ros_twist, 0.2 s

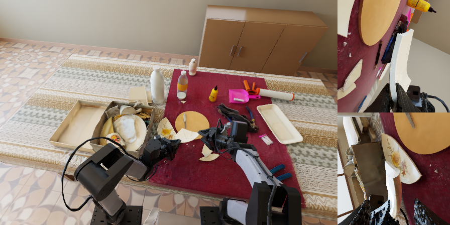R 320 -146 137, 56 67 -49, -33 -37 -87, 44. L 308 -36 98, 65 -71 -26, 44 7 90, 7. Camera -90 16 820, 63 0 -78, 1 -100 1

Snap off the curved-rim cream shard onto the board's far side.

right_twist: {linear: {x: 0.003, y: -0.002, z: -0.002}, angular: {x: -0.03, y: 0.00, z: 0.01}}
right_gripper: {position: 0.044}
left_twist: {linear: {x: 0.000, y: 0.000, z: 0.000}, angular: {x: 0.00, y: 0.00, z: 0.00}}
left_gripper: {position: 0.000}
